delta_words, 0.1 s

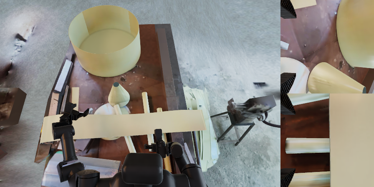R 105 1315 247, -17 94 30, 98 14 11, 104. L -460 1241 535, 27 59 76, 94 2 -34, 105. Camera 1440, 1 88 47, 100 -1 0

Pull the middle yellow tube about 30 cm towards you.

R right 2 down 33 away 3 tipnear 1 close 30
